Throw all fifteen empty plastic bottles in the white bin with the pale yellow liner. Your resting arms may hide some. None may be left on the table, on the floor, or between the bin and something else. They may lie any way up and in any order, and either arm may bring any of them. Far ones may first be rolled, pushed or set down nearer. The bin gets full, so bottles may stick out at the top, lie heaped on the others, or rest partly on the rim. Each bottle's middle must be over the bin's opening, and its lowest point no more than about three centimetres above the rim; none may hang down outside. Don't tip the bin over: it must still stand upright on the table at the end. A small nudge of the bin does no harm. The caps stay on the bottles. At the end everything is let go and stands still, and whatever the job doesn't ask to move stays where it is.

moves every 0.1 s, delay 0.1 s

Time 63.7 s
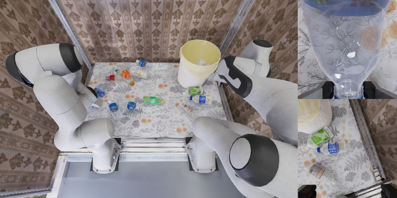C560 R610664363501600498595498468079e573582253 L384735367500600500597500475033e413584333

L500498500500500500491
L500498499500500500491
L500498499500500500491
L500498499500500500495
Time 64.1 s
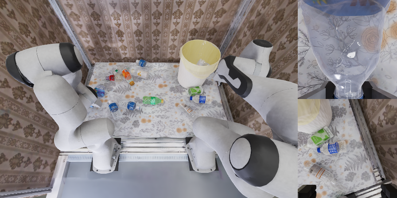C560 R610664363501600498595498468079e573582253 L384735367500600500597500475030e413584333

L500498499500500500495
L500498499500500500495
L500498499500500500506
L500498499
L501498499
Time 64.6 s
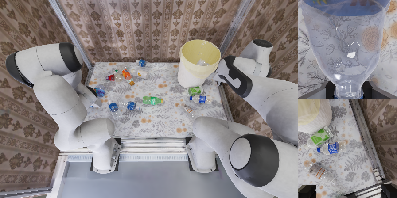C560 R610664363501600498595498468079e573582253 L384735367500600500597500475030e413584333

L501498500
L502498500
L502498500
L502498500
L502498499
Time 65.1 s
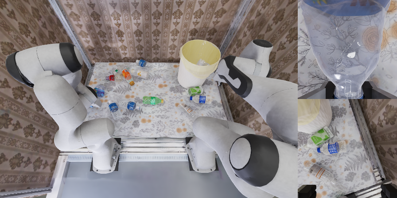C560 R610664363501600498595498468079e573582253 L384735367500600500597500475030e413584333

L501499499
L501499498
L501500498
hold
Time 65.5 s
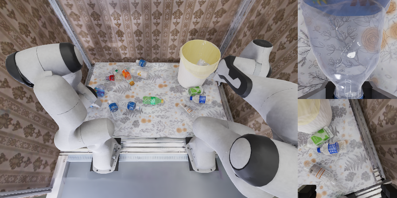C560 R610664363501600498595498468079e573582253 L384734367499600500597501475030e413584333

hold
hold
hold
L504490502
L508480503
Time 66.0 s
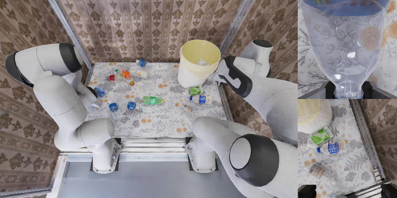C560 R610664363501600498595498468079e573582253 L384734367500600500597500475030e415583331

L522464506
L536451509
L555440513
L569434515502498498500
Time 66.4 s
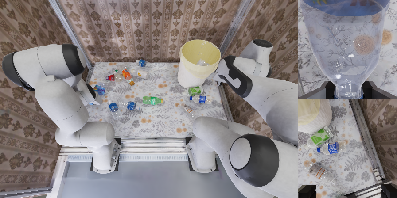C560 R610664363501600498595498468079e573582253 L389726370498600498596501473030e419579323

L578432516503498497500e485478398
L580430517505498497500
L580432519508499496500
L579436519510500495500
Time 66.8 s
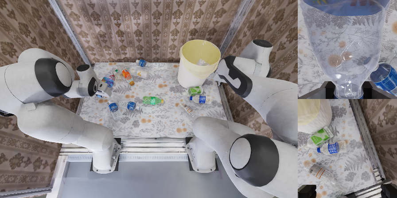C560 R610664363501600498595498468079e573582253 L410708376499600499596501473030e418572299

L580442520511501495500
L580446521512501494500
L582449523512501493500
L582450526513501493500
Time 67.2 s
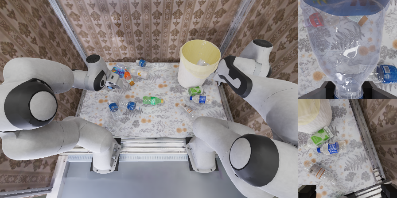C560 R610664363501600498595498468079e573582253 L434690382504599511596500471030e416572283

L583452530513502493500
L585454533515502492500
L587458536516502492500
L588462537516503491500
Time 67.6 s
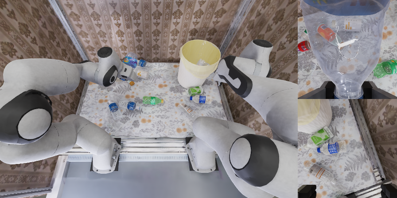C560 R610664363501600498595498468079e573582253 L458676389510596525594498467030e416572281

L590467540516503491500
L592472542516503491500
L595477545517503492500
L597480547517503492500
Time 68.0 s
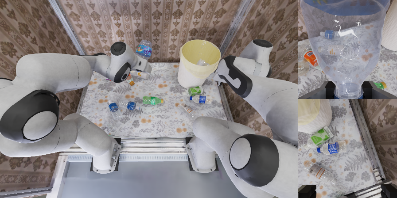C560 R610664363501600498595498468079e573582253 L483663397519589542593497463030e421572285

L598483549517503492500
L597486551516503491500
L595489553515503491500
L572495544510503492500
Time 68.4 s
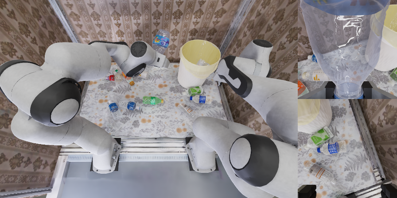C560 R610664363501600498595498468079e573582253 L512655408526577558591501458030e433572299

L575495545510503491500
L582495546510504490500
L594493549512504489500
L605497550512505489500
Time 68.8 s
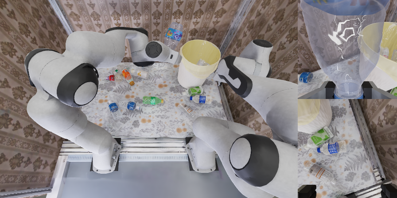C560 R610664363501600498595498468079e573582253 L528652416531569566590502456030e441575311

L609502552512504490500
L603509551510503492500
L596513549509503493500e556559560
L582517543507502494500e549558552
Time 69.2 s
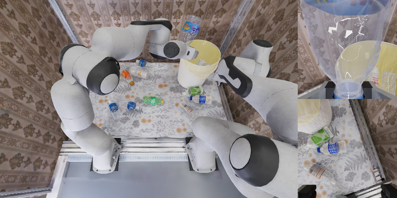C560 R610664363501600498595498468079e573582253 L554650427538558572588501453030e453584326

L569519539506502495500
L553521532504501495500
L542521526503501496500
L530518519502501496500
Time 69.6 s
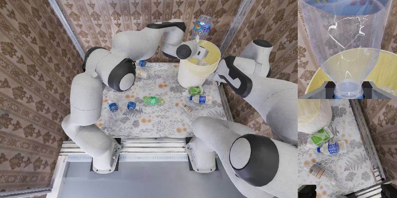C560 R610664363501600498595498468079e573582253 L570654435541553574587502451030e463596336

L522514514501500496500
L515509510501500497540
L512505508500500497540
L510503506500500497537
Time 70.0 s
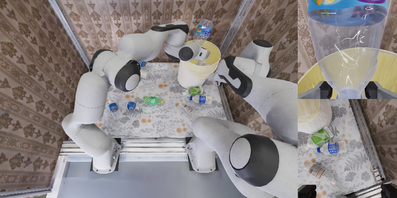C560 R610664363501600498595498468079e573582253 L574658438542551575587502450052e466601339

L510503506500500498516
L509505505
L509506505
L508506504
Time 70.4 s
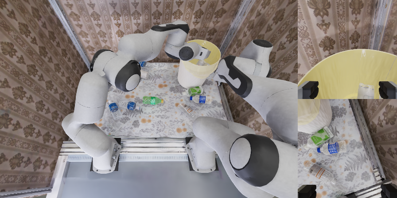C560 R610664363501600498595498468079e573582253 L575657438542551575587502450076e467601340

L506505503
L504502502
L502500501
L500498500
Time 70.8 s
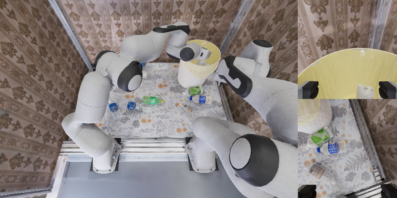C560 R610664363501600498595498468079e573582253 L577659439542550575587501450076e468604341

L499498499
L499498499
L498499499
L498500498
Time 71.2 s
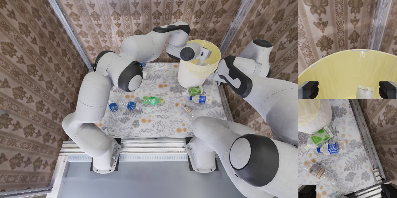C560 R610664363501600498595498468079e573582253 L577659439543550575587501450076e468604341

L498500498
L498500498
L498500498
L498500498
L498500498
L498500498
L498500498
L498500498
L498500498
L498499499
L498499499
L499499499
L494492495499498499500
L489485491498497499500
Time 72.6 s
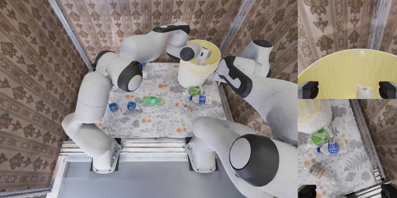C560 R610664363501600498595498468079e573582253 L577659439543550575587500450076e468603341

L472477487496493498500
L456472484495490497500
L432476487492485497500
L414483490490481496500
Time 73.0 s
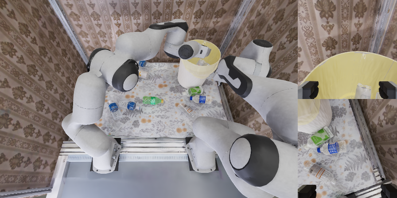C560 R610664363501600498595498468079e573582253 L571653436541552575589495455076e463597337

L404494495488478496500
L400503497486476496500
L403510499485474495500
L408515500485474495500
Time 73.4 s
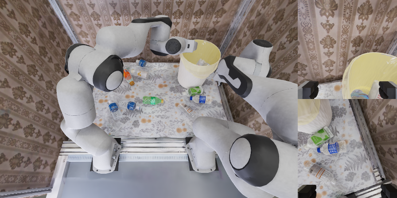C560 R610664363501600498595498468079e573582253 L545650436529559575596484475076e452585328

L413518501484473495500
L416519502484473494500
L419520504484473494500
L421521505484473494500
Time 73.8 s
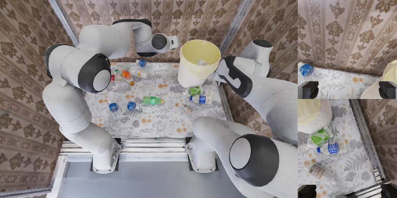C560 R610664363501600498595498468079e573582253 L518655438514569571596474506076e444579322

L423522506484474495500
L425523506484474495500
L427524505483475495500
L428525505483475494500
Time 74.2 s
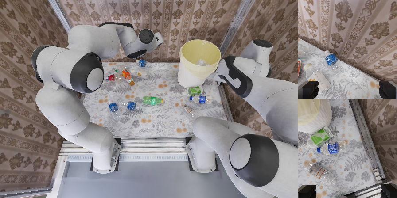C560 R610664363501600498595498468079e573582253 L494662439502580560587469539076e439577320

L429527505483475494495
L430528505483475494495
L430530504483476494491
L432531504483477494500
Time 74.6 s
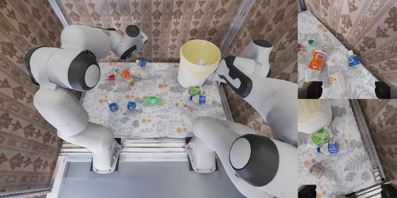C560 R610664363501600498595498468079e573582253 L471670440494589545568471567068e435577320

L432534503484477493493
L433537504484477493500
L433542504484478493500
L433545503483479493500
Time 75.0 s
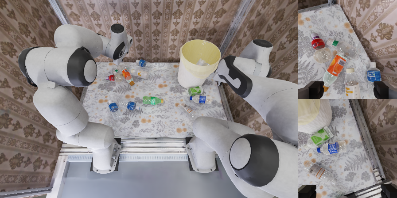C560 R610664363501600498595498468079e573582253 L448678439492595529544478587062e431577322

L433548502484480493500
L433549503485481493500
L439547504486484494500
L445545504488487495500
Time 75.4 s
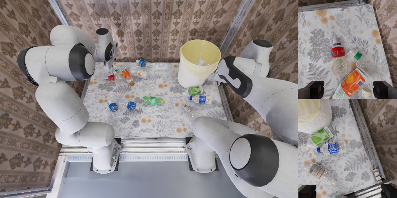C560 R610664363501600498595498468079e573582253 L425691435495599513520488597062e427580327

L456540506490491496500
L465536506492494496500
L475530508493496497500
L482525509495498498500
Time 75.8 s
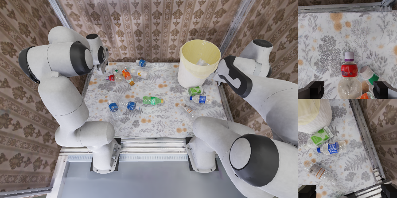C560 R610664363501600498595498468079e573582253 L409701431498600504505496600062e423583333

L490519510496500498500
L495515511497502498500
L499511512497503499500
L500509513498503499500
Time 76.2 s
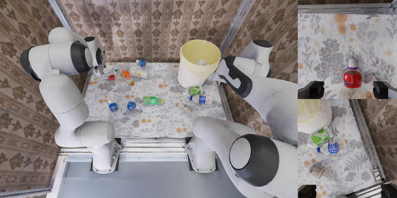C560 R610664363501600498595498468079e573582253 L405705430499600502501498600062e421585336

L501507513498504499500
L501507512498504499500
L501507512498504499500
L501507512498503499500
L501506512498503499500
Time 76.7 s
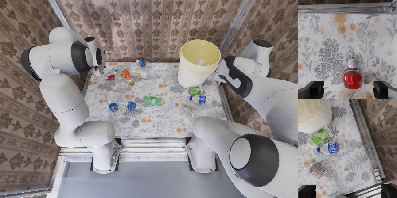C560 R610664363501600498595498468079e573582253 L405706431500600501502499600062e421586337

L501504510
L502502507
L502499503
L501498500
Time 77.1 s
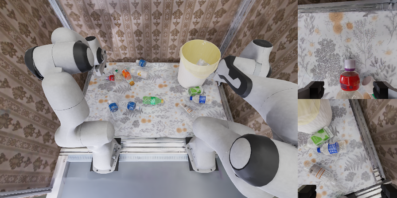C560 R610664363501600498595498468079e573582253 L405708434500600499504501600062e421588340

L501497498
L500497498
L500498497
L500498497
L501498497
L501498497
L501498497
L500498497
L500498497
L500498497
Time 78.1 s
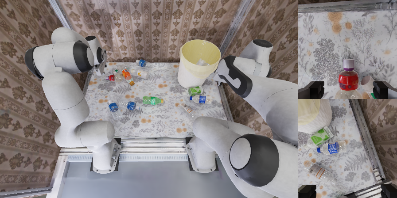C560 R610664363501600498595498468079e573582253 L405708434501600499505501600062e421588340

L500499497
L500500498
hold
hold
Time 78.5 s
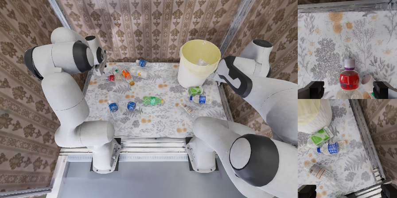C560 R610664363501600498595498468079e573582253 L405707433501600499505501600062e421587339

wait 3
L499509501
L498519502
L497534503501501501500
L497548506501502501500
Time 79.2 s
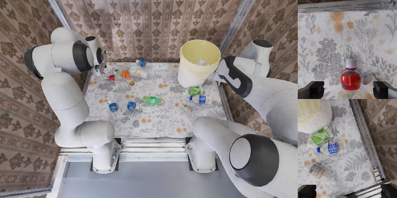C560 R610664363501600498595498468079e573582253 L405709433501600499504501600062e421588340

L497558507
L497563508
L497557510
L498550512
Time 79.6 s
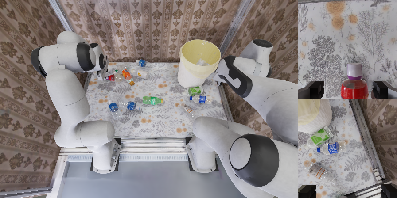C560 R610664363501600498595498468079e573582253 L405722431500600498505502600062e420593346

L498538514
L498529515502502500500
L498521515503502500500
L498516514503502500500
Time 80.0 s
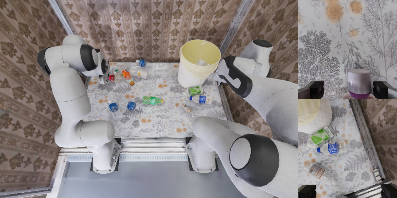C560 R610664363501600498595498468079e573582253 L405732431500600497506502600062e419598351

L498512513
L498510512
L499509512502501500495
L499509511502501500495
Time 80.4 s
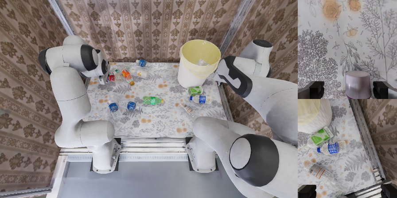C560 R610664363501600498595498468079e573582253 L404733432500600498506502600060e418600352

L499509510501501500491
L499508507501500500491
L499505504500500500495
L500501501500500500491
